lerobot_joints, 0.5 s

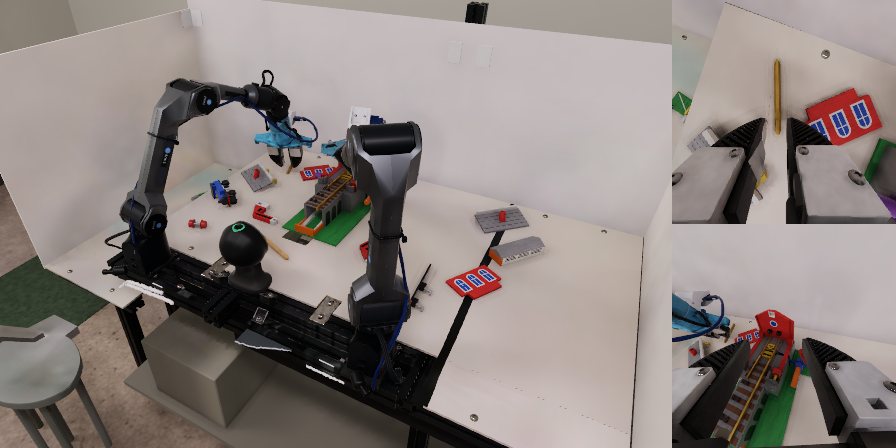R joints 37 90 -50 51 -18 -40, 410 -39 325, 85 36 -38, 37 -93 -5, 69. L joints -11 121 -93 15 48 -37, 497 246 180, 36 13 -92, 34 -94 0, 25. Camera -543 -509 840, 71 40 -57, 49 -87 0
{"right_j1.pos": 36.8, "right_j2.pos": 89.8, "right_j3.pos": -50.4, "right_j4.pos": 50.9, "right_j5.pos": -18.4, "right_j6.pos": -40.1, "right_grip.pos": 74, "left_j1.pos": -11.3, "left_j2.pos": 120.9, "left_j3.pos": -93.4, "left_j4.pos": 14.9, "left_j5.pos": 48.5, "left_j6.pos": -37.4, "left_grip.pos": 26}

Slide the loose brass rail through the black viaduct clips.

{"right_j1.pos": 36.8, "right_j2.pos": 89.8, "right_j3.pos": -50.4, "right_j4.pos": 50.9, "right_j5.pos": -18.4, "right_j6.pos": -40.1, "right_grip.pos": 74, "left_j1.pos": -10.8, "left_j2.pos": 123.1, "left_j3.pos": -93.6, "left_j4.pos": 15.3, "left_j5.pos": 46.2, "left_j6.pos": -37.9, "left_grip.pos": 25}
